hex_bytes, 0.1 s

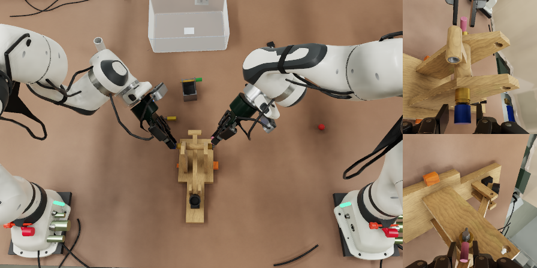R 35 978 437, -61 64 -47, -1 -60 -80, 23. L -107 992 429, 58 51 -63, -5 -75 -66, 36. Camera 1154, -1 91 42, 100 1 0

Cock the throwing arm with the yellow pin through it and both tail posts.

7FF7FB804800800800BBE7FD7FB802800800800995
